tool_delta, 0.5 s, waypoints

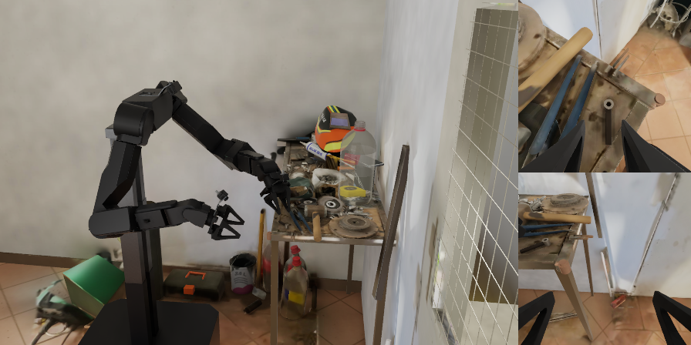R -67 713 1414, 93 35 -10, -10 -2 -99, 100. L 87 712 1557, 35 72 -60, -87 1 -49, 37. Camera 766, 0 34 94, 100 0 0

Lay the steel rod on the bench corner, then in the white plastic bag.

R499502499500500500500 L472503541500500500500
